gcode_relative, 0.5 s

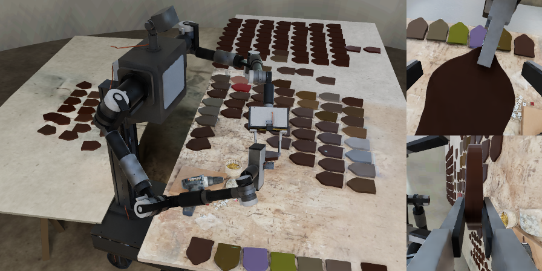R 571 -259 286, 3 93 -37, 10 -37 -92, 11. L 576 -225 311, 20 -71 -68, -96 -29 2, 82. Camera 792 -1535 1267, -28 77 -56, 94 34 0

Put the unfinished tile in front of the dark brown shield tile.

T1 G91 G1 X-2.2 Y-6.7 Z-7.3 A0.0 B0.1 C0.1 S0.0
T2 G91 G1 X-0.7 Y0.0 Z1.5 A0.0 B0.0 C-0.2 S82.0
